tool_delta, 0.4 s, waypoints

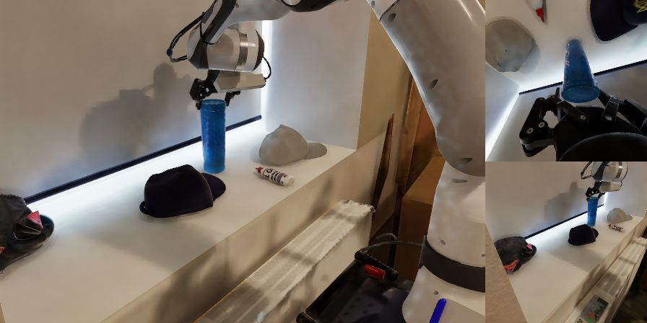R -92 293 1238, -25 85 47, -88 0 -48, 88. Camera 497, 0 35 94, 100 0 0

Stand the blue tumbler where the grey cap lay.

R501501498500500500496
